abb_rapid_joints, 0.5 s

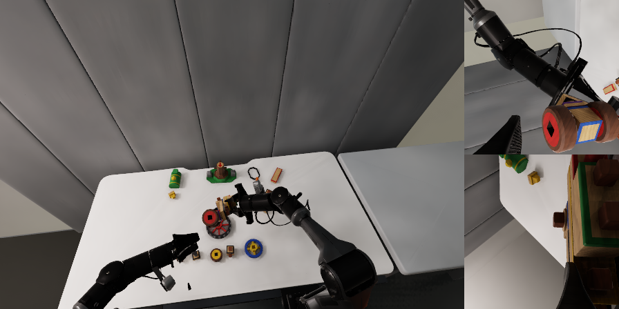R joints 16 86 -58 60 46 38, 320 -57 258, 32 71 -62, -74 -22 -64, 31. L joints -27 46 -26 81 -42 31, 166 59 338, 35 -93 -14, 10 19 -98, 98. Camera -75 -47 1007, 65 -4 -76, -9 -100 -3
T_ROB_R: MoveAbsJ [16.2,85.9,-57.6,59.9,45.7,38.2], vmax, fine, tool0;
T_ROB_R: g_MoveTo 30.8;
T_ROB_L: MoveAbsJ [-27.5,46.0,-26.0,81.3,-41.7,31.0], vmax, fine, tool0;
T_ROB_L: g_MoveTo 98.5;

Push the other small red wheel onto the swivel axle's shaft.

T_ROB_R: MoveAbsJ [17.0,89.9,-49.6,76.5,60.0,27.0], vmax, fine, tool0;
T_ROB_R: g_MoveTo 0.0;
T_ROB_L: MoveAbsJ [-27.5,46.0,-26.0,81.3,-40.4,30.7], vmax, fine, tool0;
T_ROB_L: g_MoveTo 99.3;
